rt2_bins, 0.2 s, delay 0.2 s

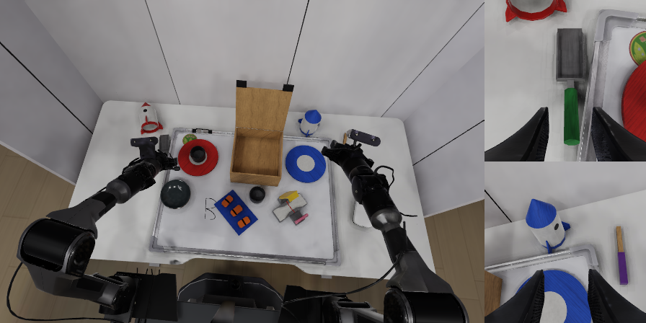R 444 -288 185, 78 4 -62, -10 -98 -19, 32. L 405 281 67, 60 12 -79, 20 -98 0, 32. Camera 63 -20 876, 40 2 -92, 9 -100 1

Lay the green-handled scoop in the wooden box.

0 134 110 96 119 124 120 177 128 128 128 128 128 128 177
